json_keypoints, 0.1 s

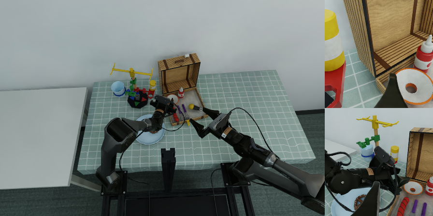R 205 -115 261, 76 64 -13, 63 -77 -8, 77. L 401 6 104, 87 -36 -34, -41 -91 -8, 47. Camera -155 49 981, 50 -1 -87, -7 -100 -2
{"right": {"points": [114.2, -191.8, 276.9, 174.4, -77.9, 265.3, 235.9, -152.4, 257.5]}, "left": {"points": [296.2, 48.8, 145.2, 386.7, -25.0, 101.5, 414.3, 36.4, 107.1]}}

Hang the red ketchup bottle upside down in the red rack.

{"right": {"points": [114.2, -191.8, 277.1, 174.3, -77.7, 265.2, 236.1, -152.6, 257.3]}, "left": {"points": [313.7, 23.1, 132.5, 399.3, -57.3, 90.6, 430.4, 2.3, 93.8]}}
